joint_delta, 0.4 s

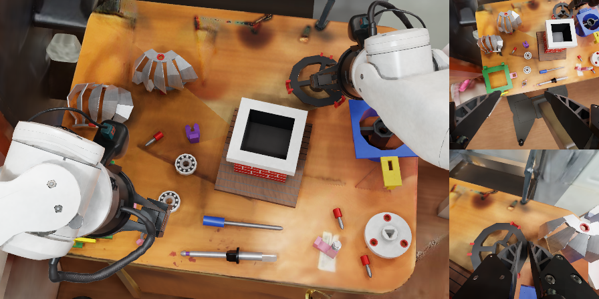R joints -35 -67 7 -44 83 29 -13, 592 -184 38, 50 9 -86, 17 -98 0, 13. L joints 17 -30 10 -125 -126 33 59, 332 139 191, 25 -12 -96, -35 -93 3, 82. Camera 95 19 924, 39 -1 -92, -2 -100 0

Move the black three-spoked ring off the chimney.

R498476496543496493517487 L496484507529535566464460
